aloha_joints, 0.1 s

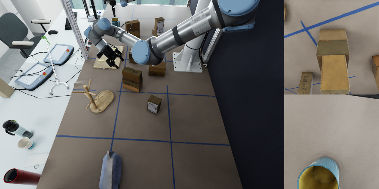R joints 77 -47 38 -66 137 10, 782 -622 122, -1 9 -100, 17 -98 -9, 87. L joints -58 -157 -50 -35 -131 16, 587 299 220, -66 25 -71, -35 -94 0, 87. Camera 408 1111 1003, 1 -57 -82, -100 -3 1
[-1.011, -2.746, -0.868, -0.607, -2.280, 0.279, 0.99, 1.344, -0.823, 0.658, -1.153, 2.391, 0.178, 1.00]

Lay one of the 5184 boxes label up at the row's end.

[-1.006, -2.716, -0.903, -0.606, -2.283, 0.272, 0.99, 1.344, -0.823, 0.658, -1.153, 2.391, 0.178, 1.00]
